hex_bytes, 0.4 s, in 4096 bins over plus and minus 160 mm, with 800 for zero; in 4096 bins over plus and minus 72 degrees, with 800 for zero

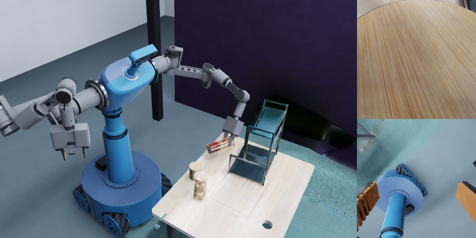R -428 848 970, -7 100 4, -98 -6 -21, 68. L 288 1166 1456, -35 82 -46, 33 -35 -88, 65. Base. Camera 1249, 0 56 83, 100 0 0

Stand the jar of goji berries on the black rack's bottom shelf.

7FF80580180080080000076EA386F175C8BEBD836E800800800
